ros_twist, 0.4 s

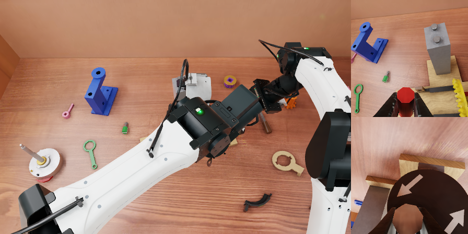R 454 -153 109, -2 58 -82, -94 -28 -18, 21. L 350 45 273, 71 38 -59, 21 -92 -34, 13. Camera 54 8 754, 49 8 -87, 5 -100 -6

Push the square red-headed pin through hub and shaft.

right_twist: {linear: {x: 0.000, y: 0.000, z: 0.000}, angular: {x: 0.00, y: 0.00, z: 0.00}}
right_gripper: {position: 0.000}
left_twist: {linear: {x: 0.060, y: -0.089, z: 0.044}, angular: {x: -0.33, y: -0.37, z: -0.04}}
left_gripper: {position: 0.000}
